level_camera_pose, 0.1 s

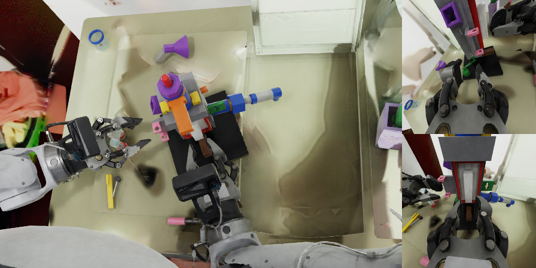R -170 724 243, -30 -1 95, 95 3 30, 28. L -288 735 283, 90 20 37, 29 35 -89, 29. Camera 847, -21 92 34, 97 23 0
R458681311470499595595503530028 L428684321590520537529535411029

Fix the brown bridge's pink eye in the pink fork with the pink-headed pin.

R458681309469499595595503531028
